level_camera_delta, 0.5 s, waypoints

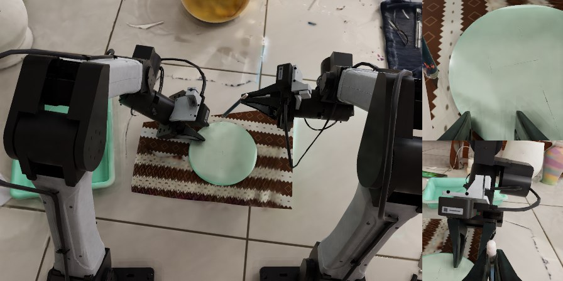R 81 587 340, -99 10 14, 13 -11 99, 7. L -13 698 323, 76 63 -16, -23 4 -97, 34. Camera 718, 1 92 39, 100 -1 0

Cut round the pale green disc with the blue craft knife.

R498504498500499497493 L488525489495501510501
